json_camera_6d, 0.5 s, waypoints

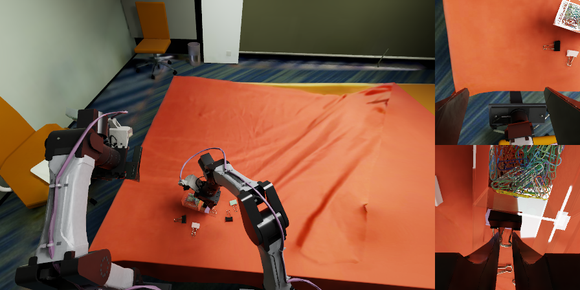R -33 257 849, -35 67 65, 20 -63 75, 14. L -299 102 630, 3 29 96, 100 4 -4, 87. Camera 823, 1 -70 -72
{"right": {"position": [-0.033, 0.257, 0.849], "rotation": [-0.917, -0.391, -0.084, 0.199, -0.627, 0.753], "gripper": 0.014}, "left": {"position": [-0.299, 0.102, 0.630], "rotation": [0.048, -0.955, 0.292, 0.999, 0.038, -0.039], "gripper": 0.087}}

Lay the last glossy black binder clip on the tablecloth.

{"right": {"position": [-0.036, 0.209, 0.810], "rotation": [-0.911, -0.398, -0.102, 0.198, -0.642, 0.740], "gripper": 0.000}, "left": {"position": [-0.299, 0.101, 0.630], "rotation": [0.048, -0.956, 0.290, 0.999, 0.038, -0.039], "gripper": 0.087}}
